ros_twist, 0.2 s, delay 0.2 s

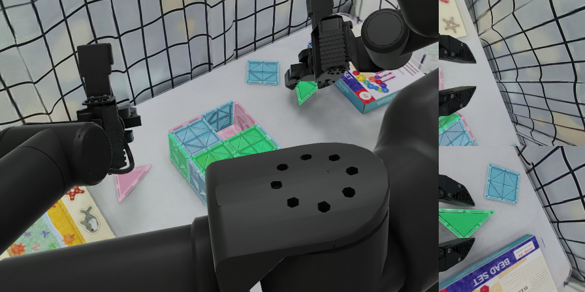R 502 -266 41, 45 -24 -86, -50 -87 -2, 53. L 542 169 160, 69 -32 -64, -42 -91 0, 40. Camera -108 381 872, 53 -36 -77, -56 -83 0

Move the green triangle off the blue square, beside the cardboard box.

right_twist: {linear: {x: -0.030, y: 0.012, z: -0.025}, angular: {x: -0.02, y: 0.04, z: -0.16}}
right_gripper: {position: 0.043}
left_twist: {linear: {x: 0.000, y: 0.000, z: 0.000}, angular: {x: 0.00, y: 0.00, z: 0.00}}
left_gripper: {position: 0.040}
